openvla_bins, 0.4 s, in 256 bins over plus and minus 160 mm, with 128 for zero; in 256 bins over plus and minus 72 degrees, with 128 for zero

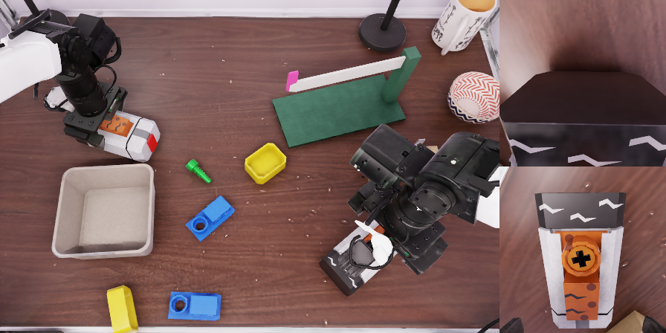R 215 107 634, 0 42 91, -64 -70 32, 94. L -285 -75 794, -1 43 90, 31 -86 41, 74. Camera 723, 0 -43 -90

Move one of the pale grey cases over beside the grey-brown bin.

128 128 128 128 128 128 255 128 128 128 128 128 128 105
